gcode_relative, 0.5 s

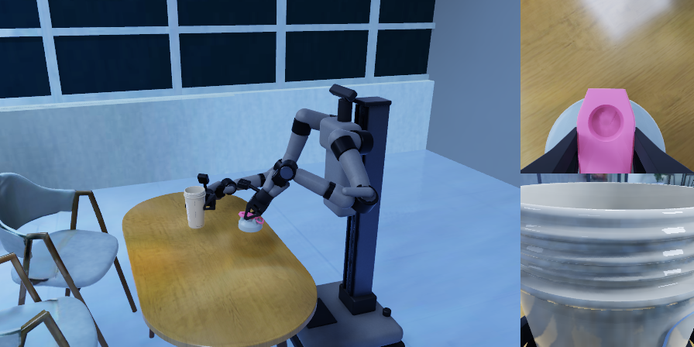R 673 -9 139, 56 83 -1, 83 -56 0, 76. L 509 188 164, 50 -35 -79, -56 -83 2, 33. Base. Camera 942 1688 900, -29 -89 -34, -95 31 0

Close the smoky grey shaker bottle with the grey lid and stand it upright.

T1 G91 G1 X-13.3 Y-0.6 Z2.5 A0.0 B0.1 C5.6 S34.3
T2 G91 G1 X13.7 Y-27.0 Z43.3 A-2.0 B0.2 C-9.7 S0.0
